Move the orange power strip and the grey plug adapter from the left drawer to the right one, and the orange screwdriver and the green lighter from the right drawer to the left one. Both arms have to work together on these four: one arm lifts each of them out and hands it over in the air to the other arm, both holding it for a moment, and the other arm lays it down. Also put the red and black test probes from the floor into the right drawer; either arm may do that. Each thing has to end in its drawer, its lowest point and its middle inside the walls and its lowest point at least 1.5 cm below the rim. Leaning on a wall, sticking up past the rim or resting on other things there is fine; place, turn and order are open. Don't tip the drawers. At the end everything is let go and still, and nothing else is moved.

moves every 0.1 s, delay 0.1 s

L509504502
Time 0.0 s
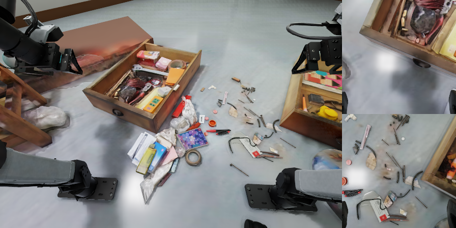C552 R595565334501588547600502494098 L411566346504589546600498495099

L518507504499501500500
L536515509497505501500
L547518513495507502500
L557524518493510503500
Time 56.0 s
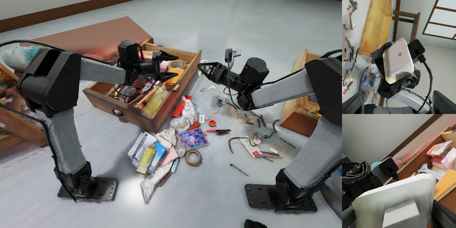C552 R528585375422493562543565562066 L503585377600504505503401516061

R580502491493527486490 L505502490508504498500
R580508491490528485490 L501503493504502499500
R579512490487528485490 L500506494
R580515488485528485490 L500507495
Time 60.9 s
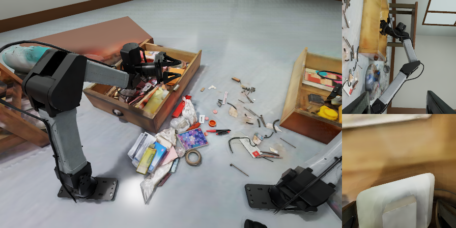C552 R691632364526591533578500438076 L505585373600501501501400506055

hold
R499491498
R498482496
R495464493499499501500
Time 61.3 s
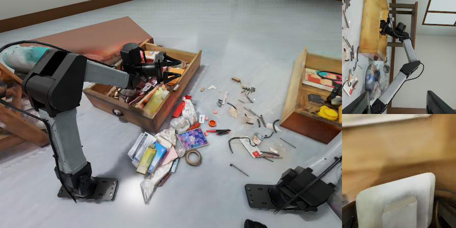C552 R691632364526591533578500438076 L505585373600501501501400506055

R492446490
R475438481494494503500
R457443471489489506500
R439459461485485509500
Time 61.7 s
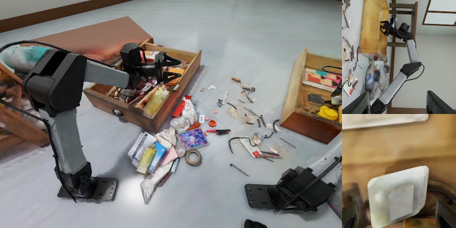C552 R688624361522593530580500440076 L505585373600501501501400506055

R430471459484483509500
R427484460483483509500
R433491465484483508500
R446493471488486506460
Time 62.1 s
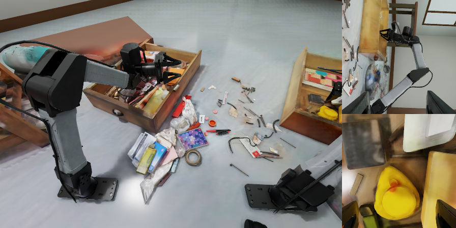C552 R669619350509598517588500453076 L505585373600501501501400506055

R456492474491489504460
R468487479495493502476
R476484485498496500500
R485482491
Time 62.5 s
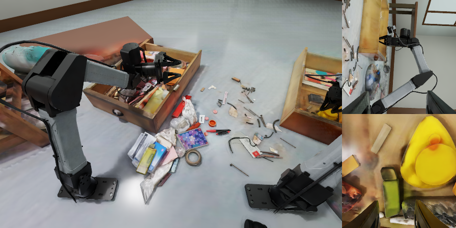C552 R656622343501600507593502463035 L505585373600501501501400506055

R491483495
R496483498
R497484499
R496484498
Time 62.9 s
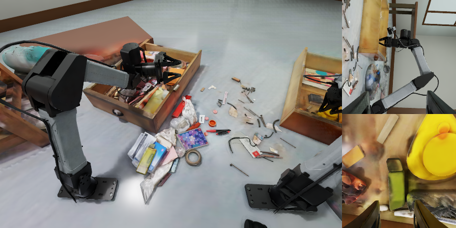C552 R654622342500600506593502464035 L505585373600501501501400506055

R496484498
R496485498
R496490498
R497497498
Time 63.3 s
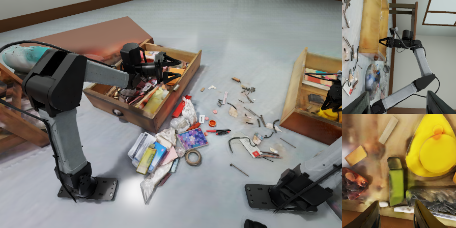C552 R654618342503600508593500464035 L505585373600501501501400506055

R498502498
R499502499
R500502500
R500502500
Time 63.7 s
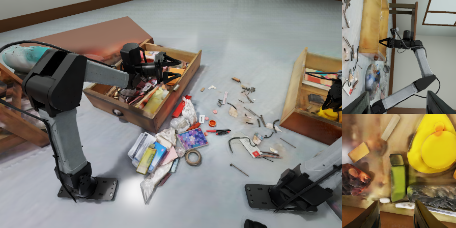C552 R653617341502600508593501464035 L505585373600501501501400506055

R501502501
R501502501
R501502501
R501502501
R501502501
R501502501
R501502501
R501502501
R501502501
R501502501
R501502501
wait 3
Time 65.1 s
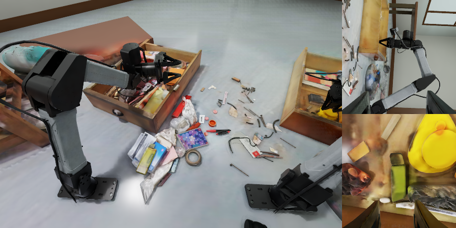C552 R653618341502600507593501464035 L505585373600501501501400506055

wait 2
R501507501
R502515502
R501527501
R499538499
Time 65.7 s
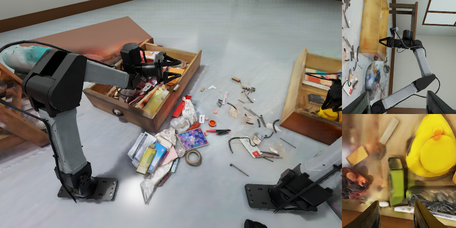C552 R654619342503600509593500464035 L505585373600501501501400506055

R498538498
R500532500
R501525501
R500522501
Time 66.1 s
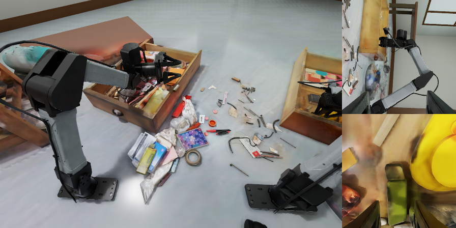C552 R654629342502600507593501464035 L505585373600501501501400506055

R499522500
R498521499
R497516498
R497511497
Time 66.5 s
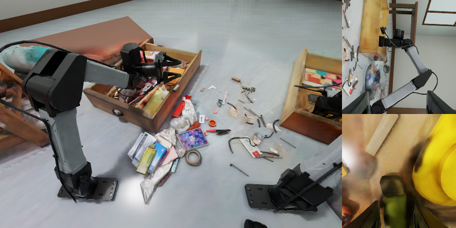C552 R655634343503600508593500464035 L505585373600501501501400506055

R497507497
R496506497
R496506496
R495506496
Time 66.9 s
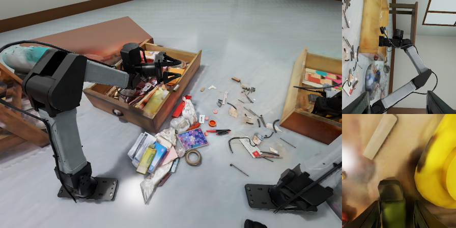C552 R655635343503600509593500464035 L505585373600501501501400506055

R495505496
R496505496
R496505496
R496505496
R496505496498500501466
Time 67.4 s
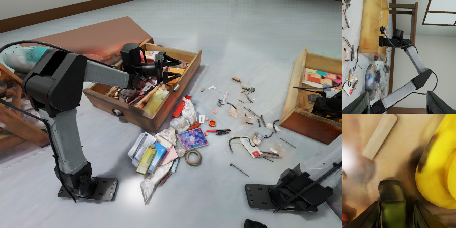C552 R655635343503600508594500465035 L505585373600501501501400506055

R496505496498500501466
R496505495498500501480
R496505496499500502480
R495505496499500502480
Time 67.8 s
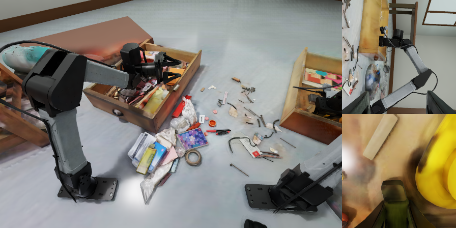C552 R655635343504600509594500465022 L505585373600501501501400506055

R495495495
R496486495
R496465494
R495445494
R496422497504505500490
R495408498509509498490
R481405499517516500490
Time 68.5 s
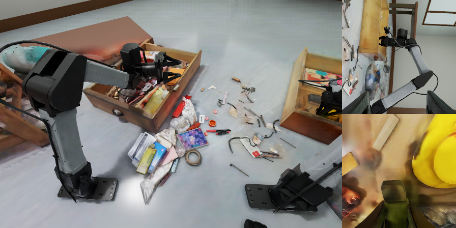C552 R655625343502600507593501464022 L505585373600501501501400506055

R469407504524521502490
R450423511530521506490
R437440518533520510490
R426460527535516514490
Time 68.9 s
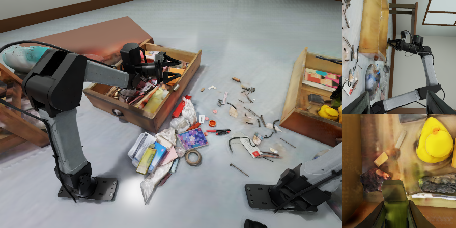C552 R646601343505597526585509449022 L505585373600501501501400506055

R427468537538513516490
R430470541540510518490
R432467543540508520490
R433463545539504523490
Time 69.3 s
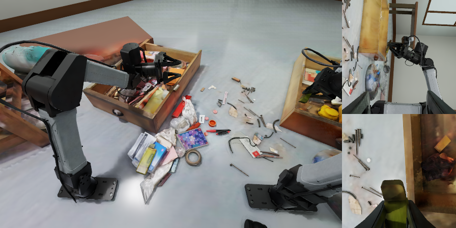C552 R620599348494587550575536445022 L505585373600501501501400506055

R432460545538500525490
R430459544536495528490
R428459542533492530490
R428456540530488532490
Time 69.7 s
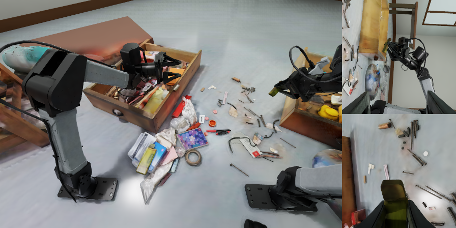C552 R597599357474567569561567458022 L505585373600501501501400506055

R428453538528485532490
R428452536525481532490
R428457533521478532490
R427461529516475531490
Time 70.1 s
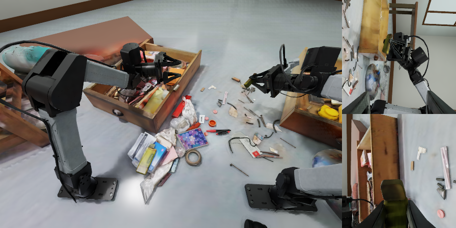C552 R574595367447543573540589477022 L505585373600501501501400506055

R427461524514473530490
R426460520512470527490
R426456518511469525490
R429453516511469521490
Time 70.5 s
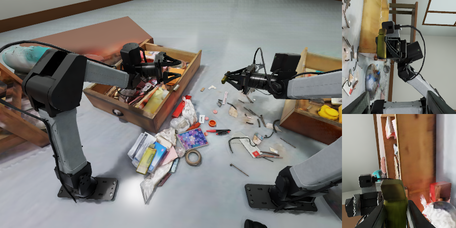C552 R550597374421523557516597484022 L505585373600501501501400506055

R431454512510470518490
R442460507509474513490
R451466503509478509490
R466470501508485505490
